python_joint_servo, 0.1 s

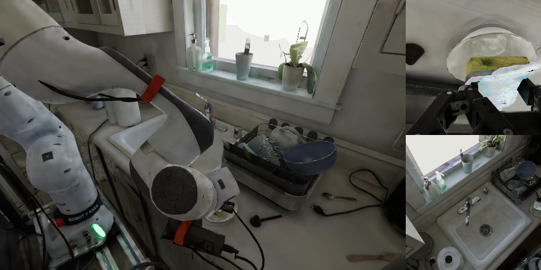R joints -9 -13 -55 -150 40 136 -116, 294 -320 91, 55 26 -80, -41 91 2, 53. Camera 2 -584 589, 57 61 -55, 72 -69 -1
arm.servo_j([-0.151, -0.231, -0.952, -2.622, 0.700, 2.374, -2.033])
arm.gripper.move(0.053)

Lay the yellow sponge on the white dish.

arm.servo_j([-0.105, -0.190, -0.990, -2.634, 0.797, 2.394, -2.139])
arm.gripper.move(0.012)
